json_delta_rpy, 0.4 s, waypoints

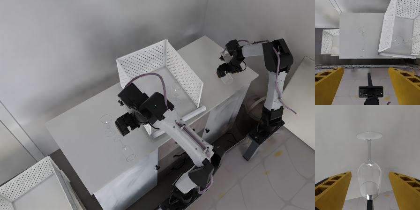R 387 -400 55, 27 -6 -96, -29 -96 -2, 78. L 278 320 362, 50 -1 -86, -1 -100 1, 94. Camera -193 575 1169, 47 -37 -80, -61 -79 0

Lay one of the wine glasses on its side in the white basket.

{"right": {"position": {"x": -10.3, "y": 3.5, "z": -21.9}, "rotation": {"roll": -0.2, "pitch": 2.8, "yaw": -0.5}}, "left": {"position": {"x": 0.0, "y": 0.0, "z": 0.1}}}
